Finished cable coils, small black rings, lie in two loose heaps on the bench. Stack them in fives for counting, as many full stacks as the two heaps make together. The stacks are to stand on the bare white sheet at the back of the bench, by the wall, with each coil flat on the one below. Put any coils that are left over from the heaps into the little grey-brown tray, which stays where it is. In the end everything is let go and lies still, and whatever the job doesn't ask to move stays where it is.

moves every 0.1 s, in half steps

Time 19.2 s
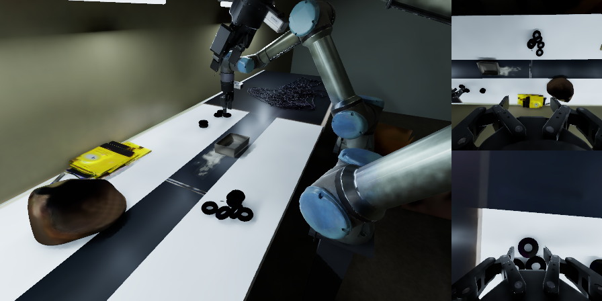C530 R500625585500600500460500408064 L494530408460588524451501413087

R500534500
R502538501
R502528501
R502522501
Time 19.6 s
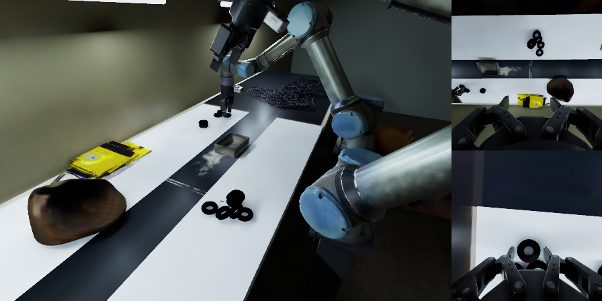C530 R500630585500600500460500408064 L494530408460588524451501413087

R503518499
R503516499500500500495
R503510499500500500495
R500504500500500500466
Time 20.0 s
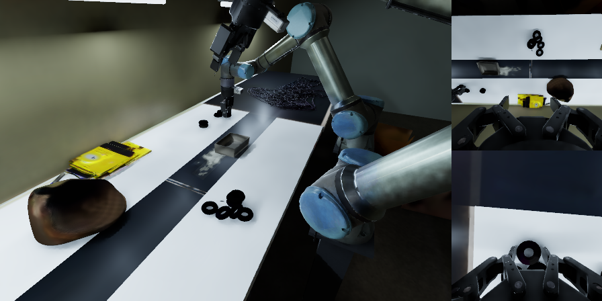C530 R500632585500600500460500408059 L494530408460588524451501413087

R500502500501500498471
R500500500501500498472
R500500500500500500481
R500474500498500499481
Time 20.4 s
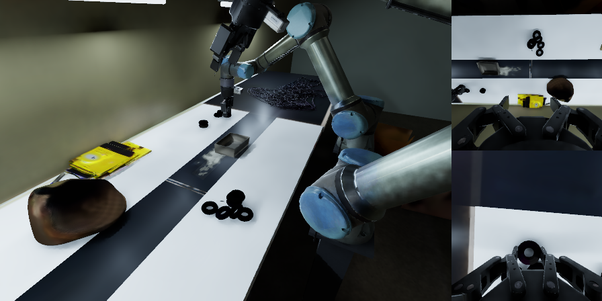C530 R500632585500600500460500408049 L494530408460588524451501413087

R500448500498500499481
R487422489
R475416476
R479444477
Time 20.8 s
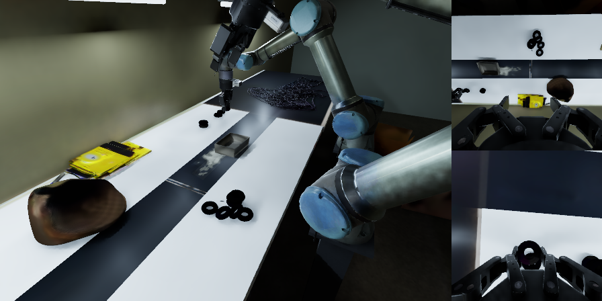C530 R498620582501600499460500408049 L494530408460588524451501413087

R491472490
hold
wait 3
R489498494502502501490
R466500472502508501490
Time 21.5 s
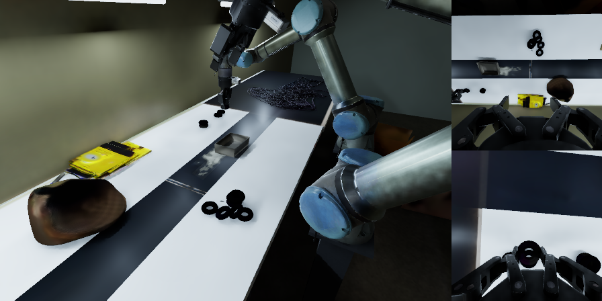C530 R496618581500600500459500409049 L494530408460588524451501413087

R435500441502516501490
R411506408500522500490
R400508387498526499490
R397510377498526499490
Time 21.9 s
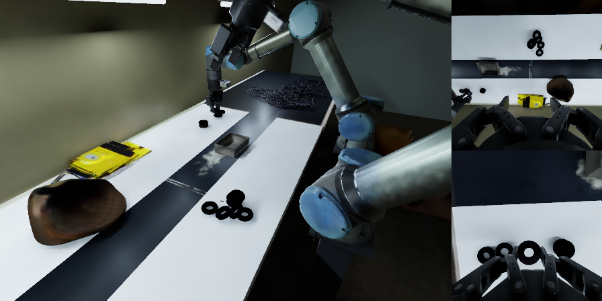C530 R480618564500600500447500415049 L494530408460588524451501413087

R406508381498524499490
R426508397500520500490
R454506429500514500490
R479506466500506500490
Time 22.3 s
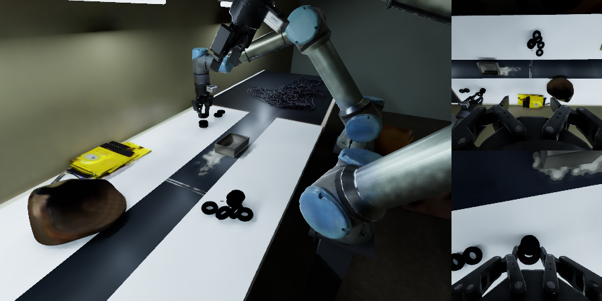C530 R468618548500600500438500422049 L494530408460588524451501413087

R495506492
R500506500
R501506498
R501506498
R501506498
R500504500
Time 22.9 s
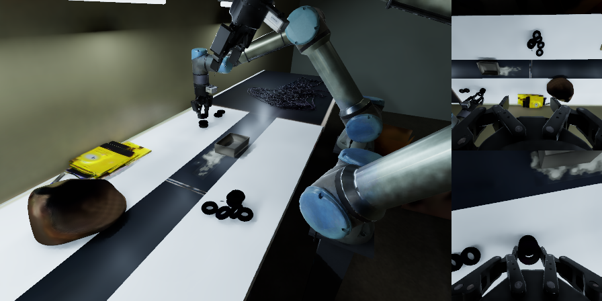C530 R468618547500600500438500422049 L494530408460588524451501413087

hold
hold
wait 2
R502510501
R503522499
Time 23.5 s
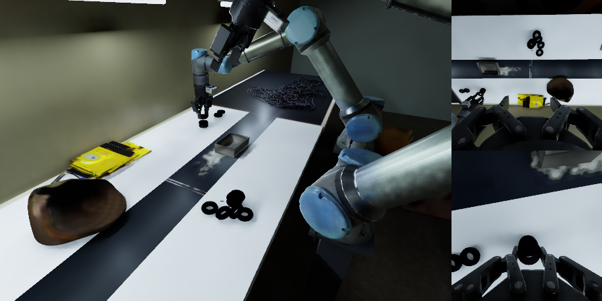C530 R468620547500600500438500422049 L494530408460588524451501413087

R503526499
R502522501
R500512500500500500515
R500508500500500500515
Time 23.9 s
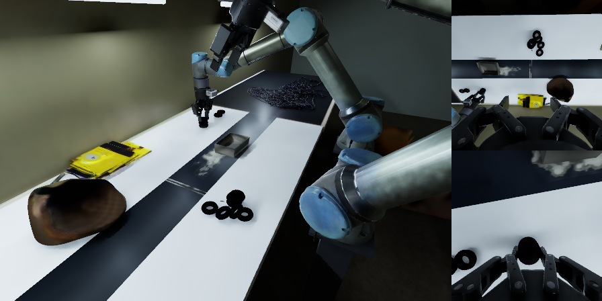C530 R468623547500600500438500422053 L494530408460588524451501413087

R500502500500500500515
R502502501500500500507
R502476501
R502450501
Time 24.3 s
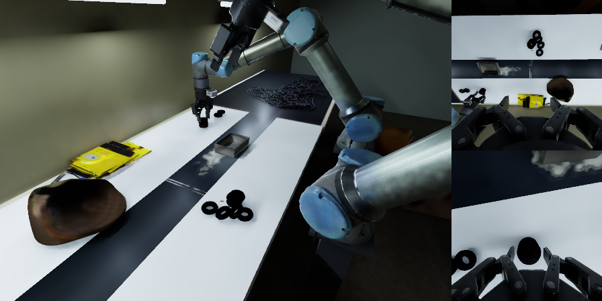C530 R468622547500600500438500422064 L494530408460588524451501413087

R510410523
R520392544
R517424539
R506464517
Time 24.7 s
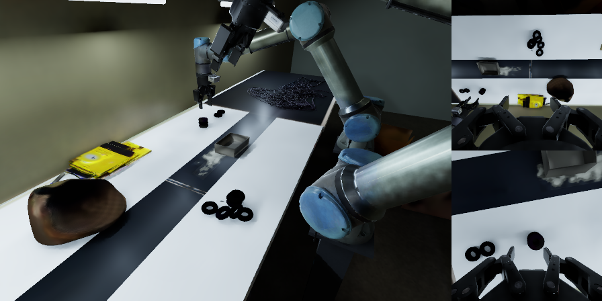C530 R471607553500600500438500422064 L494530408460588524451501413087

R499496502
R499496502
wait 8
R503504510500506500500
R511518534500524500500
R526538568500546500500
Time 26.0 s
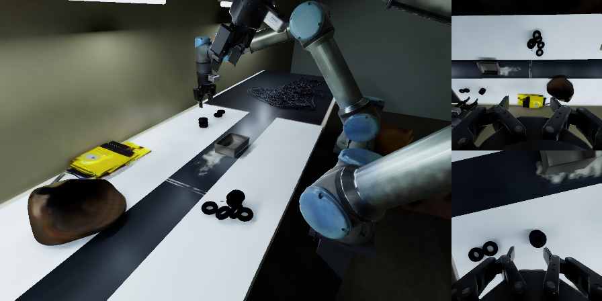C530 R472608557499600500431500427064 L494530408460588524451501413087

R541560595498566499500
R554570611498576499500
R560572613498580499500
R561568604499574497500
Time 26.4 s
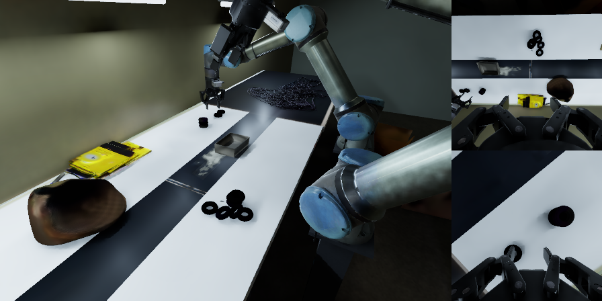C530 R481618576499600500406499466064 L494530408460588524451501413087

R552558584499562497500
R535540554499540497500
R519522522500520500500
R507512503
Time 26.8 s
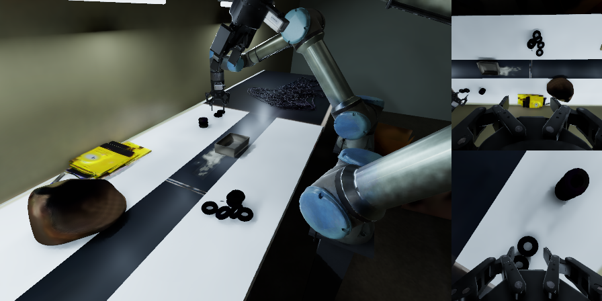C530 R486624585500600500401500489064 L494530408460588524451501413087

R503508497
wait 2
R501514498
R501526498
R501536498
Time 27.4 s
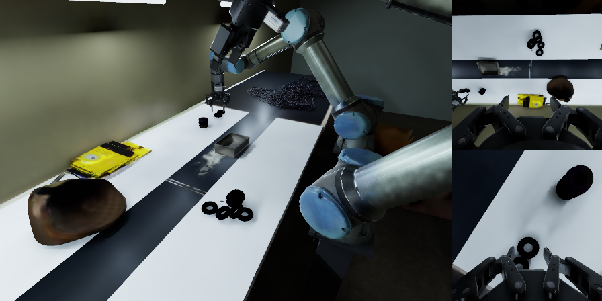C530 R486626585499600500401499489064 L494530408460588524451501413087

R503540499
R503528499
R501522498
R501518498
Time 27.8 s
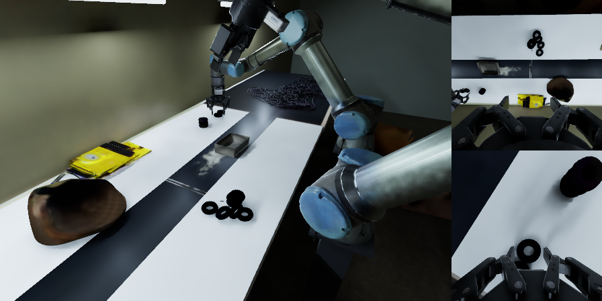C530 R486630585499600500401499489064 L494530408460588524451501413087

R501516498499500497495
R503512499499500497495
R501506498499500497467
R501504498500498500471
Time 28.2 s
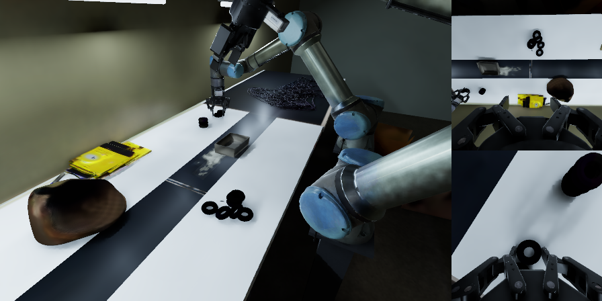C530 R486631585500600500401500489053 L494530408460588524451501413087

R501502498500498500473
R501502498500500500482
R501476498500500500482
R501450498500500500482
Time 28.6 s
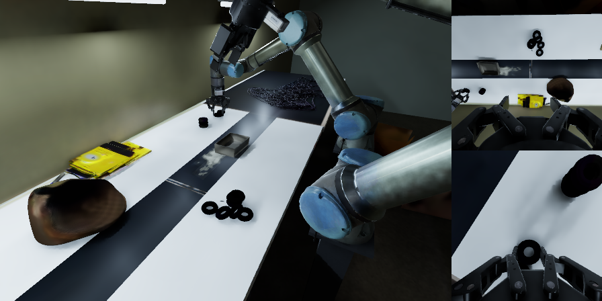C530 R487629585500600500401500489049 L494530408460588524451501413087

R489414479
R478398457
R480428462
R491468484
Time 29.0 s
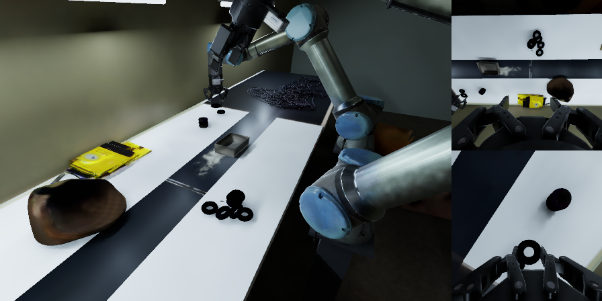C530 R484615580500600500401500488049 L494530408460588524451501413087

hold
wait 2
R495502492498494499490
R480500469498480499490
R462500436500460500490
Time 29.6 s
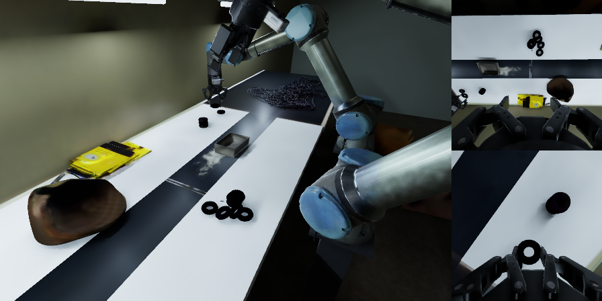C530 R482615577500600500402500481049 L494530408460588524451501413087

R448502407500442500490
R443502391500432500490
R443500384501430498490
R450502389501434498490
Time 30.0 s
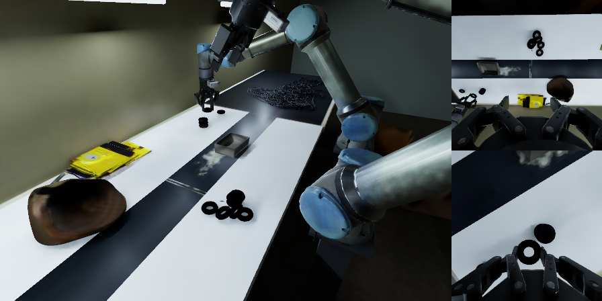C530 R472614558500600500417500444049 L494530408460588524451501413087

R460502408501444498490
R476502439500464500490
R489502472500484500490
R498504493
